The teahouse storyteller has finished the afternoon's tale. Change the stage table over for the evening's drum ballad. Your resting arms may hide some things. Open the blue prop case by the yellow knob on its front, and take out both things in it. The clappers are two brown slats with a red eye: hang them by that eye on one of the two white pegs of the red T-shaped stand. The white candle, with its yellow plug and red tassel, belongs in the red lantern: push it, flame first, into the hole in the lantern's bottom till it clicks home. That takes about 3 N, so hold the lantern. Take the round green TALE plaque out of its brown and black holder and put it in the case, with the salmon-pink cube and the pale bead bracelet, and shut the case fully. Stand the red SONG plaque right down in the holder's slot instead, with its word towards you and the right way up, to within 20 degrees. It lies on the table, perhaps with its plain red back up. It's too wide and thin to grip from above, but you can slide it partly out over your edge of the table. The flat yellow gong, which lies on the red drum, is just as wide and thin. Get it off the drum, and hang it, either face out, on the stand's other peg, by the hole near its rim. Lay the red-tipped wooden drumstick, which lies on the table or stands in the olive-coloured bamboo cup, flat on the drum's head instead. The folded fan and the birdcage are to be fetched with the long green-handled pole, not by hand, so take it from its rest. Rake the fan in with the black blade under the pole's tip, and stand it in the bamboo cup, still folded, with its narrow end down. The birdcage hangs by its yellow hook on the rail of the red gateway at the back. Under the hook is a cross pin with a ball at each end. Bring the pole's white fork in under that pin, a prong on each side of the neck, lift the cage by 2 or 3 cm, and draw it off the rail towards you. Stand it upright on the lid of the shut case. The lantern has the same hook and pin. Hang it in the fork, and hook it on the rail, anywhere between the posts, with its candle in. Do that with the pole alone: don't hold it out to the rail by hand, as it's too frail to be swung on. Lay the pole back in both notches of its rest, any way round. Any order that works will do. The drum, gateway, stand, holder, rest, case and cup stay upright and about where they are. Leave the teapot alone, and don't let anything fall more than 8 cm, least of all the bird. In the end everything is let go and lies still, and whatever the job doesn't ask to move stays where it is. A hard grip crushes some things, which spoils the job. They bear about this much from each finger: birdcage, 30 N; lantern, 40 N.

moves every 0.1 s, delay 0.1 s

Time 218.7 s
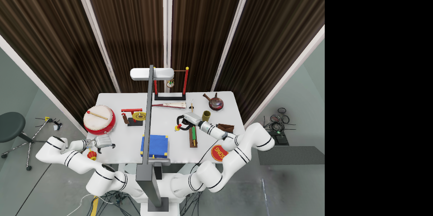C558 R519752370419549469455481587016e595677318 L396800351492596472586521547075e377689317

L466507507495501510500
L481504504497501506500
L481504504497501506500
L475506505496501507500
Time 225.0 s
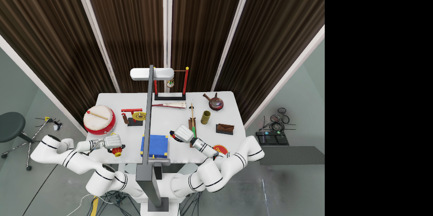C558 R510770361436577506435442550016e601712317 L421786348503599485594503535062e378680314

R493511492511497497490 L535494510504502493490
R495506495507498499490 L522496507502501495490
R496507495507499498490 L522497507503501495490
R495509494510498497490 L529496510504502494490
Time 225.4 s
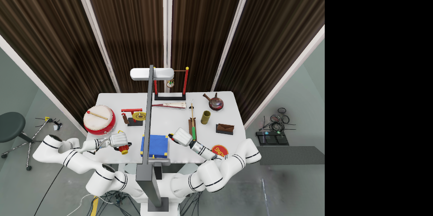C558 R509773359439578516432439540016e600719316 L433785351510599490594494533062e378683316

R494511492511497497490 L536494510504502493490
R496506495507498498490 L523496507503501496490
R495507495507499498490 L523496507502501495490
R495509495511498497490 L529497511504502493490
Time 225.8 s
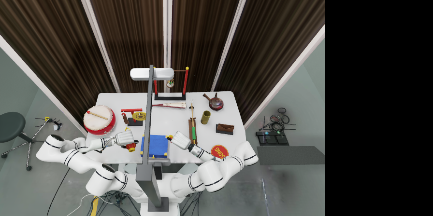C558 R507777357443578525428437529016e598724315 L444783354518598494594485530062e378688318

R493511492511497498490 L535495512505503492490
R495506494507498499490 L522496508503502495490e504510510
R495506494506498498490 L522497510503501495490
R495509495510498497490 L528499513504502493490
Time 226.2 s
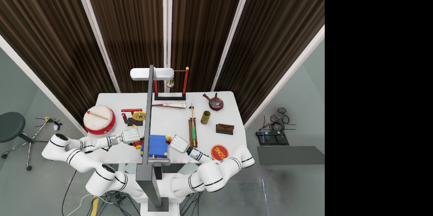C558 R505780355445576533424437518016e596730314 L455782358526597499593475526062e379694322

R494511493511498497490 L534498514505503491490
R495507494507499498490 L523498509503502494490
R495506494507498498490 L522499511502501495490
R495509494510498497490 L527501518503501495490
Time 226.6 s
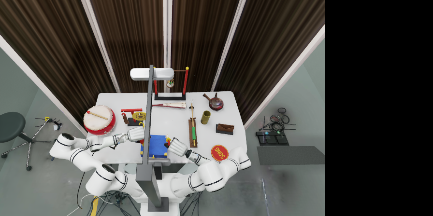C558 R504784353447574542421439508016e593735313 L465782363535594503591466522061e382702326

R494511493511497497490 L532501519503502495490
R495507494507498499490 L521500512502501497490
R495506495508498498490 L518503515502501497490
R495508494510498497490 L521507522502501496490
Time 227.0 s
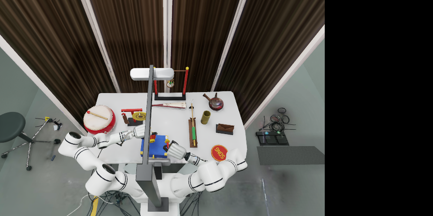C558 R502787351449569551419442497016e590740312 L475783370539592505590460519061e387709331

R494511492511498497490 L526507524503502495490
R495507494507498498490 L518504515502501497490
R495506495506498499490 L515504514502501497490
R496506496508498498490 L515506519502501497490
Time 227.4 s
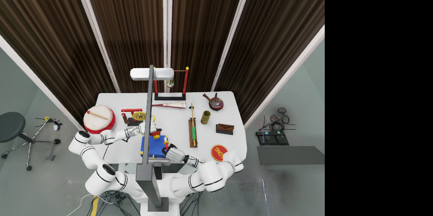C558 R501791350450564558417446488016e587744311 L482786378544589507588455517061e394717335

R494506495507498498490 L516506517502501497490
R496505495506499498490 L514504513502501497490
R497504496505499499490 L511504510502501498490
R497503497504499499490 L509502508
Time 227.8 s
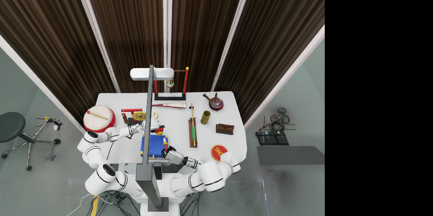C558 R499793348451560563415450481016e584747311 L488789384547588509587452515061e401723338

R496502501503499499490 L505500504
R496502504502499500490 L502499502
R496501507503499500490
R496500507
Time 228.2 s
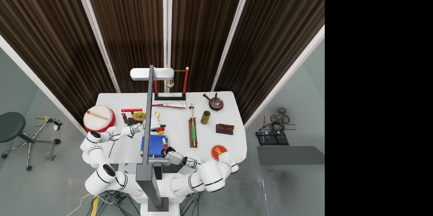C558 R498794350451558565415452478016e582748311 L489789385547588509587452514061e403724338

R496500506502499500490
R496500506502500500490
R497499503
hold
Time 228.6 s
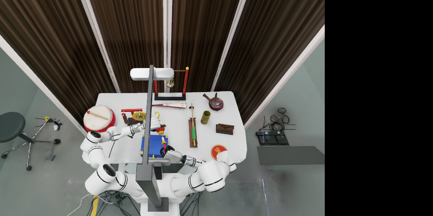C558 R497794351451557566415453477016e580749312 L489789385547588509587452514061e403724338

hold
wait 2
R500500504501500500490
R499500507
R499499506501499500490
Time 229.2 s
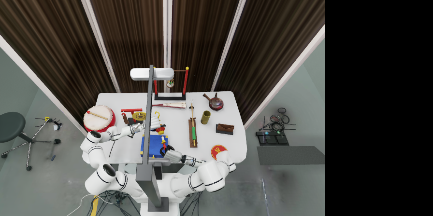C558 R497795353451556567415454476016e579749313 L489789385547588509586452514061e403724338

R499499505
R499499506
R498499506
R498499506
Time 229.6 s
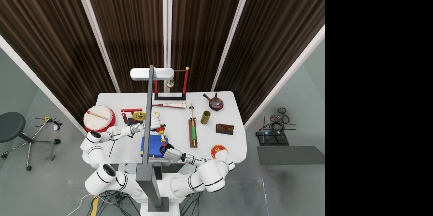C558 R496794355450556567415454475016e578749314 L489789385547588509586452514061e403724338

R498499507
R498499506
R498499506
R498499506
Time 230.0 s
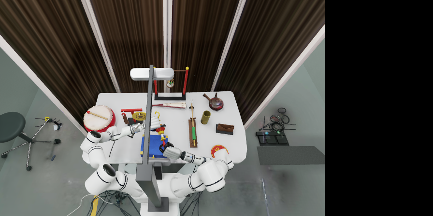C558 R496794358450556566415454475016e577749315 L489789385547588509586452514061e403724338

R499499506
R499499506
R498499507
R498499506
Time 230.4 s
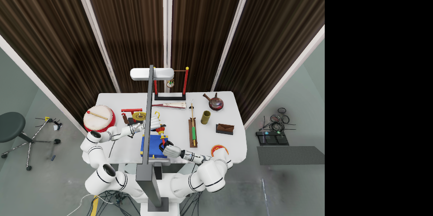C558 R495794360450556567415454475016e576749317 L489789385547588509586452514061e403724338

R498499506
R498499506
R498499506
R498499506
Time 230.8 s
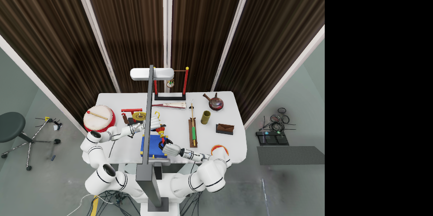C558 R495793363450556567415454475016e575749318 L489789385547588509586452514061e403724338

R498498507
R499498506
R499499506
R499499507
